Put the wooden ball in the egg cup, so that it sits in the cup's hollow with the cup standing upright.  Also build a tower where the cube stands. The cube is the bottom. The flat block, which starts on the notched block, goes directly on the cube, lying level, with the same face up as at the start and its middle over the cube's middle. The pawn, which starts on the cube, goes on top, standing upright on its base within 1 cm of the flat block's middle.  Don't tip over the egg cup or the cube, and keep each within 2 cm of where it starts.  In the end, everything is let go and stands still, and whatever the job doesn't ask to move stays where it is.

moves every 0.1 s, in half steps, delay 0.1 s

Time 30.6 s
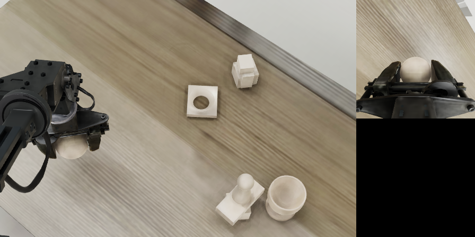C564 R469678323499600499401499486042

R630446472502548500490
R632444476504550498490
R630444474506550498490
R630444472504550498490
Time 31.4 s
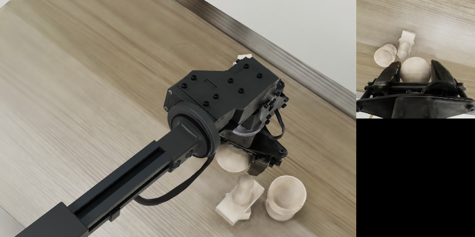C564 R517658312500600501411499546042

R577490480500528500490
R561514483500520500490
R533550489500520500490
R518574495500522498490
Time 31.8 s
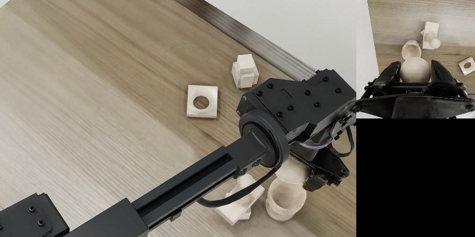C564 R531659308500600501421499561042

R504576496500514500490
R498572496498510502490
R496550498498506502490
R496534502
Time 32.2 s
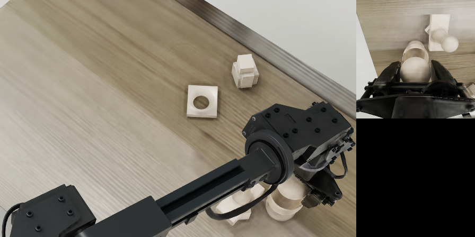C564 R533672308501600502427499569042

R498514502
R498504502
hold
hold
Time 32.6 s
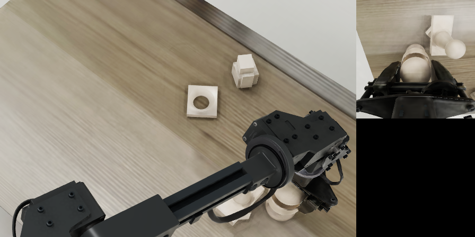C564 R533676308500600501428499569042

R500502500
R500504500
R500508500
R500510500
R500506500
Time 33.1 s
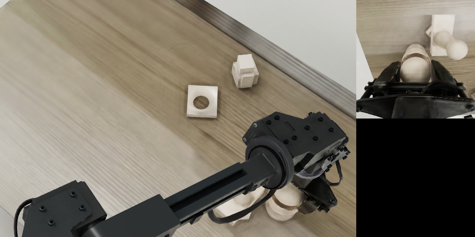C564 R533678308500600502428499570042

R498504500
R500500500500498500514
R500500500500498500510
R500500500500500500507
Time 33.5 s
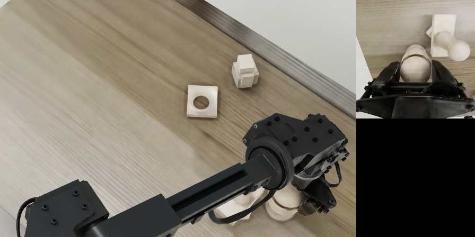C564 R533678308500600502428499570047

hold
hold
hold
R500478500
R500456500
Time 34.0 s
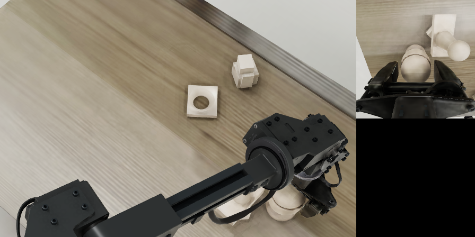C564 R533678308500600501428499570050

R500434500
R504416504
R506426504
R506446502
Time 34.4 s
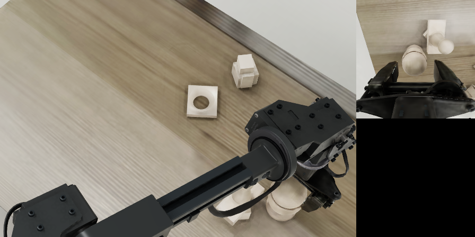C564 R532671308497600499428498569050

R502476502
R502496502
hold
R502496500
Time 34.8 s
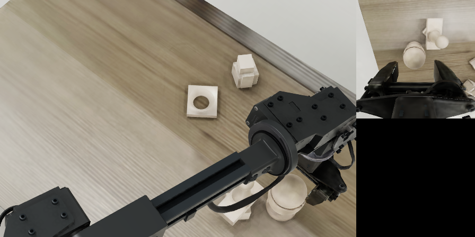C564 R532665308498600500428498569050

R504494500
R502494500
R502494500
R502494502
